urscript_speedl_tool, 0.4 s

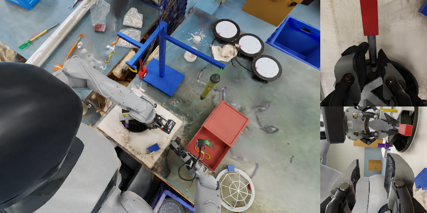R 65 848 78, -64 4 77, 9 100 3, 34. L -22 902 177, 24 96 -11, -51 3 -86, 10. Camera 992, 0 95 31, 100 0 0

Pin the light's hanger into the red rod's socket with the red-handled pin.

speedl(in_tool([-0.029, -0.005, 0.077, 0.02, 0.03, -0.01]), a=5) # right
rq_move(182) # right
speedl(in_tool([-0.050, 0.027, -0.134, 0.05, 0.06, 0.16]), a=5) # left
rq_move(255) # left
